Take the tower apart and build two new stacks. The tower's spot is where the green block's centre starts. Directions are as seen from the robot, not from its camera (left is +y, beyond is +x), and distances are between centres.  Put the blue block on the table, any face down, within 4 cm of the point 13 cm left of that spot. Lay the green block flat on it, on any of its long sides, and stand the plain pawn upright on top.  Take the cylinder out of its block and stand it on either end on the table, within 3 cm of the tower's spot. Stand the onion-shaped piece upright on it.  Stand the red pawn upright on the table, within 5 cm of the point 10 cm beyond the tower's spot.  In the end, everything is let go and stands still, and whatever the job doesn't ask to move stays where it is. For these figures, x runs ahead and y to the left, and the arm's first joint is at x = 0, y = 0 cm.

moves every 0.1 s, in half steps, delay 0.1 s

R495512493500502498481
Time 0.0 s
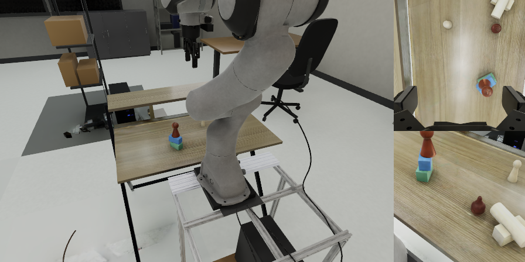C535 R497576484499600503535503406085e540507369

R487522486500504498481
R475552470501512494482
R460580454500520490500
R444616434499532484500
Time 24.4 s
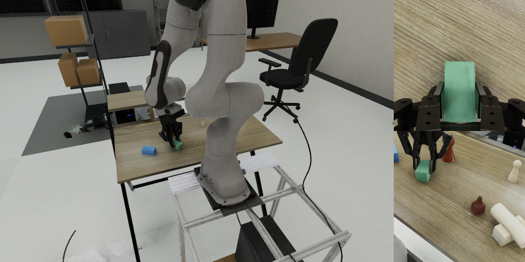C535 R478663454525594477435499424028e510504432

R504492499502500498472
R504492499502500498473
R506478501502500500473
R506464501502500500473
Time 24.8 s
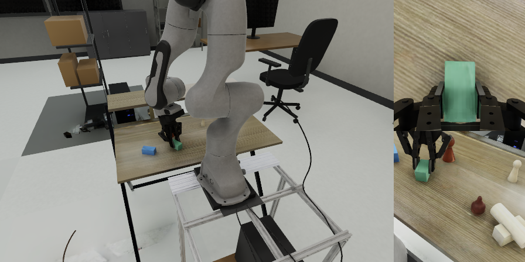C535 R478663454526594477435499424027e510503431

R493440497502492500490
R480420491500484500490
R443414475502466500490
R411416464502452502490
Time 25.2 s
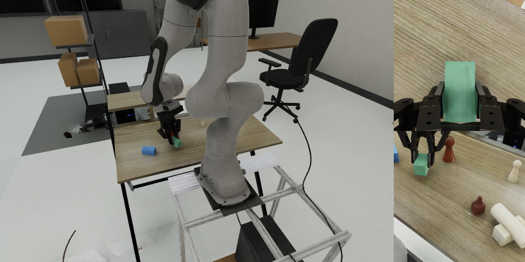C535 R476656453528594478439499420027e510501424

R386436452502444502490
R375456444498440502490
R390484450496448501490
R408504461494456501490
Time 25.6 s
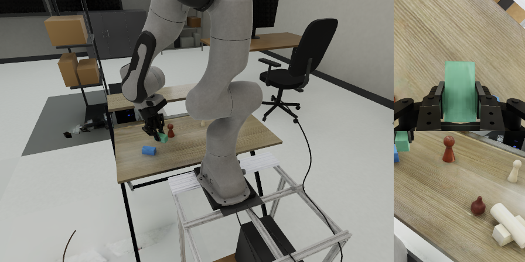C535 R458647446532594491465503406027e508500416

R434526473492468499490
R450542478489480498490
R469548483489488498490
R478548488490492500490
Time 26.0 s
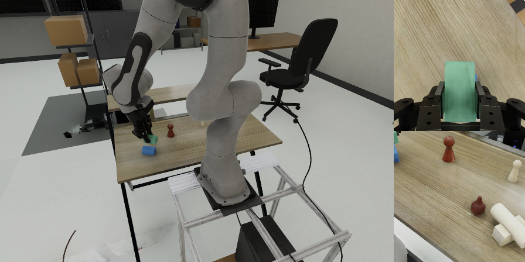C535 R450649443534594497480504402027e505502420

R484540491490496500490
R489534494492500501490
R489526496
R489522496
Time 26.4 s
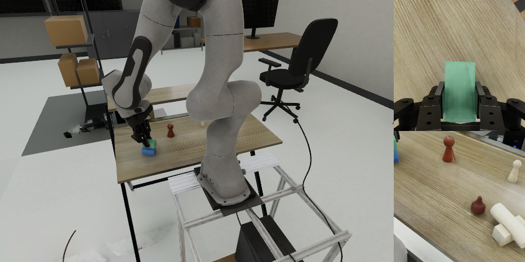C535 R449653443534594494481501402027e502504426

R489516496
R489512496
R489510498
R489510498
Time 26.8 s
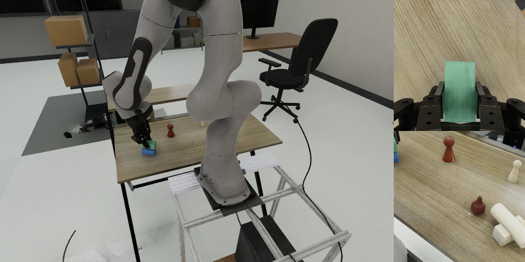C535 R449654443534594494481501402027e501505428

R491510497
R495508497
R498506498
hold
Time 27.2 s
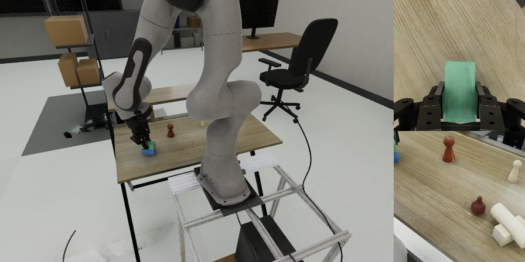C535 R448656442533594493481499402027e501505429

hold
hold
hold
R502498500502500500539
R502500500502500500539
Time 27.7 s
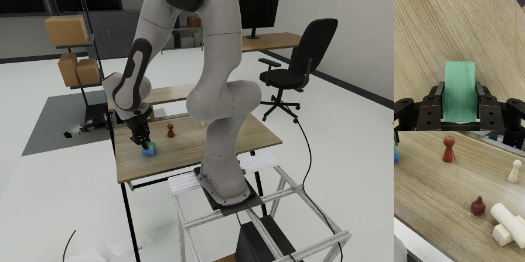C535 R448656442533594493481499402027e501505430

R502498500502498500539
R502498500500498500530
R502482500500500500517
R502468500
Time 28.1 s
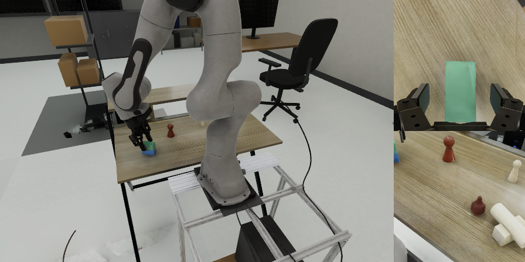C535 R448656442533594493481500402066e501505429

R509450505
R516432511500500502500
R549424538501498506500
R578424566503496508500
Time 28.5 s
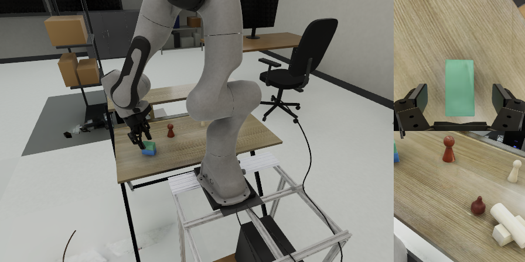C535 R447651444532594492480498402066e503503425

R619434593506496511500
R644446609507498515500
R656458616507498519500
R656468616508498523500
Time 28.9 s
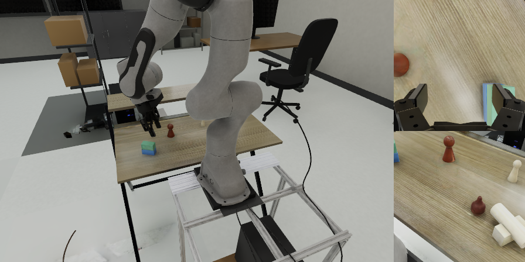C535 R462644460526596494482498402066e511499413

R651478612506498523500
R644484609506498525500
R640492606506498525500
R636496607504498526500
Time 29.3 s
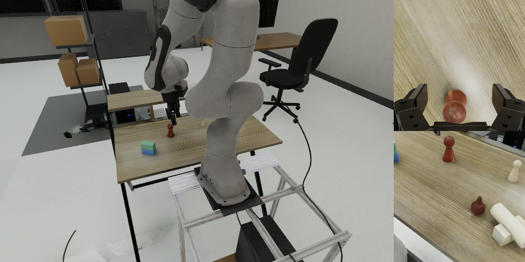C535 R484642479515599497483499402066e517498409

R629504602504498524500
R620512599504498522500
R597526583501498518500
R576538574498500514500
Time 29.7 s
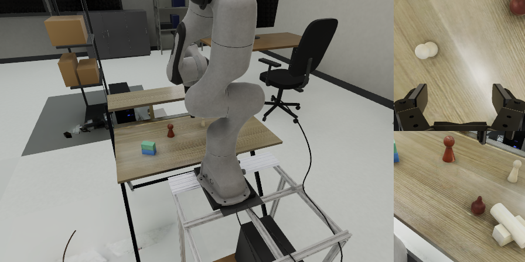C535 R503642493506600500483501401066e521498413

R544542553498500513500
R521542539498498511500
R506530523497498509500
R500516514499498506500
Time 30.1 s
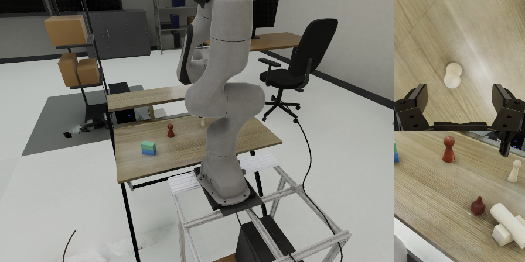C535 R511648500502600500483500401066e523500424

R500504510
R501498508
R501496506
R501496506
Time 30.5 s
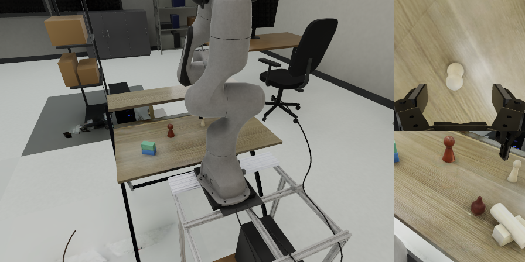C535 R511649501501600499483500401066e523500426

R503496506
R503498504
hold
hold
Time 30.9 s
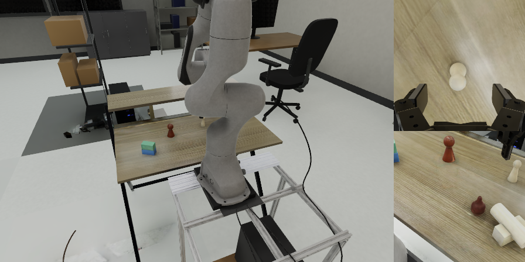C535 R511648502500600500483500401066e523500426

R496500499
R496500499
hold
hold
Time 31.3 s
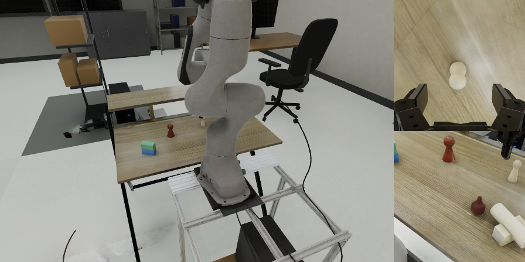C535 R511648501500600500484500401066e523500427

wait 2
R502508502
R504518501
R506534501
R506548501
R506548499
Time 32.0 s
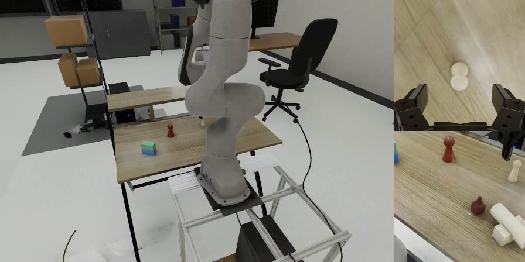C535 R511651502499600501483500401066e523501429

R506544499
R506530501
R507516503
R507508507499498496490
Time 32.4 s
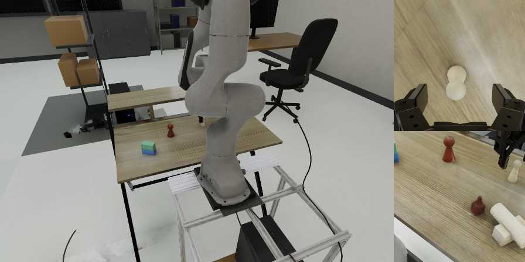C535 R511656501498600500483499401066e523502434

R507504507499498496490
R507504507499498496481
R507506505499498496490
R507506503500500498479
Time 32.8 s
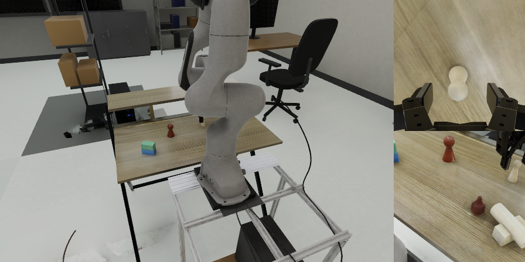C535 R511655502499600500484500401051e523503434

R502506500500502498488
R498506500500502498480
R496504501500500500490
R496500501500500500485
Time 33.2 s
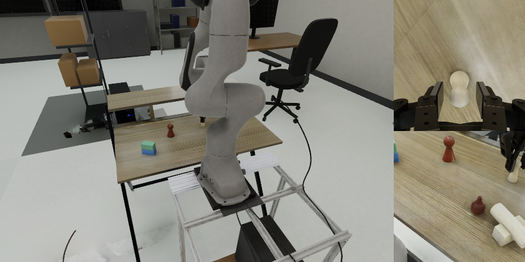C535 R512656502500600499483499401026e523503435

R496498501500500500493
R496498501500500500488
R496498499500500500494
R498498498500500500481
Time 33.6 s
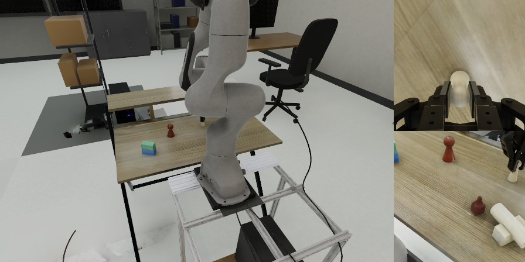C535 R512656502500600499484499401018e523503436

R500496498500500500482
R502482498500500500482
R502468498500500500482
R492436489
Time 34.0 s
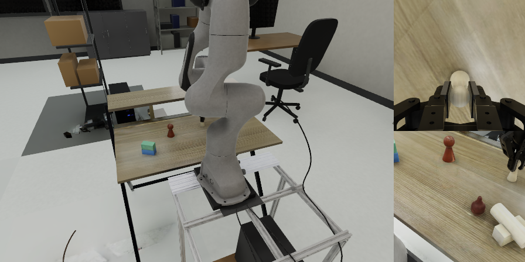C535 R511656502500600500484500401018e523503434

R482406479
R450388448
R421382418
R398398388
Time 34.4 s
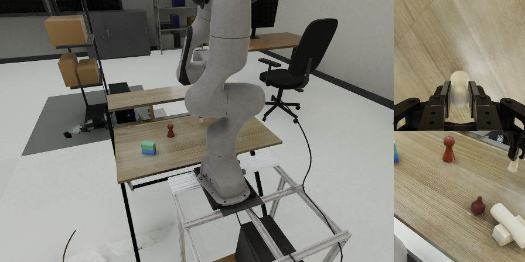C535 R506645500500600498484498401018e522500423

R390418365
R390440356
R397456357
R400468363
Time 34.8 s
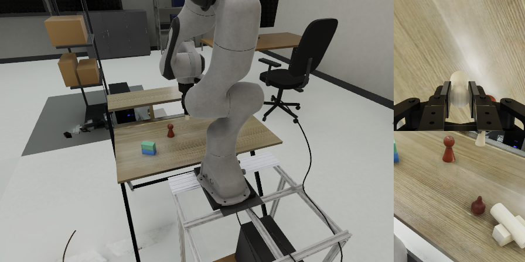C535 R486636483500600498485498401018e521498403

R402476367
R403484370
R403492372
R406500378
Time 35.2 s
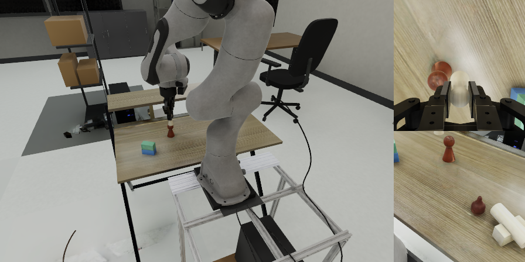C535 R467633464500600499485499401018e523499392

R411508383
R427514403
R434516422
R450522446
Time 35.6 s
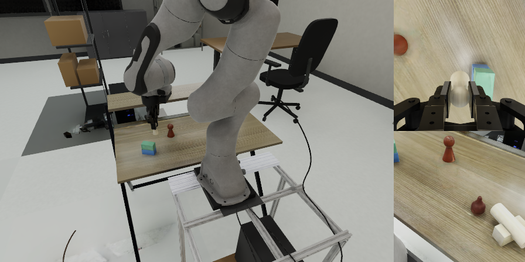C535 R454634448501600501485501401018e523499389

R458530458
R473538472496504503490
R483540481494504503490
R492538487494504501490
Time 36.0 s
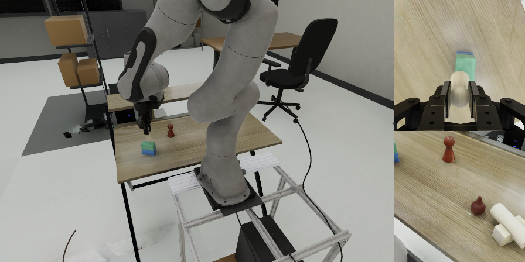C535 R449637443500600502485502401018e521499390

R497534492
R500526498
R502522502
R503516504
